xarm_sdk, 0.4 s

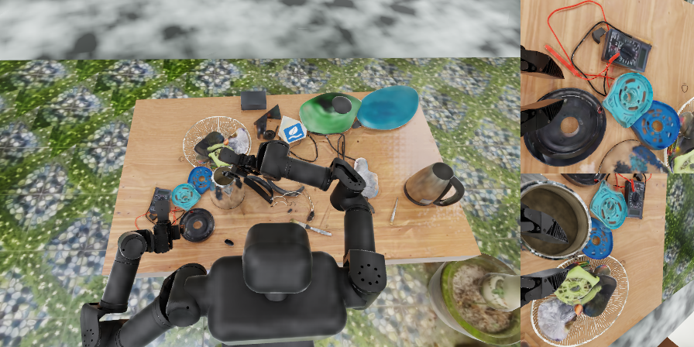R 533 151 169, 38 55 -75, 92 -32 23, 38. L 304 370 77, 42 3 -90, 6 -100 0, 31. Camera -88 49 1253, 48 -3 -88, -5 -100 1
right.set_servo_cartesian([532.6, 150.9, 168.9, 163.0, -38.7, 81.4])
right.set_gripper_position(342)
left.set_servo_cartesian([303.5, 369.5, 76.5, 179.9, -25.2, 3.8])
left.set_gripper_position(276)

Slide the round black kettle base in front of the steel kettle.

right.set_servo_cartesian([523.2, 139.8, 191.7, 163.1, -38.5, 81.2])
right.set_gripper_position(349)
left.set_servo_cartesian([311.2, 368.8, 55.0, 180.0, -25.2, 5.7])
left.set_gripper_position(266)
